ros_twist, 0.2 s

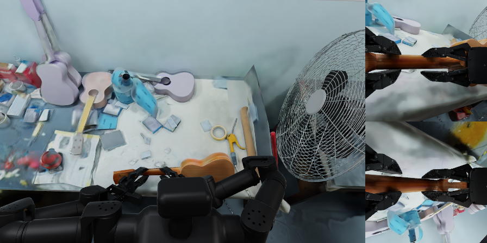R 294 101 106, 54 69 -49, 63 5 77, 41. L 286 183 110, 66 -53 -53, -64 -4 -77, 37. Camera -44 1 1249, 49 0 -87, 3 -100 1

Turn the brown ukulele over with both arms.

right_twist: {linear: {x: -0.008, y: -0.002, z: -0.042}, angular: {x: -0.07, y: 0.67, z: -0.01}}
right_gripper: {position: 0.000}
left_twist: {linear: {x: -0.004, y: -0.001, z: -0.042}, angular: {x: -0.02, y: 0.67, z: 0.00}}
left_gripper: {position: 0.000}
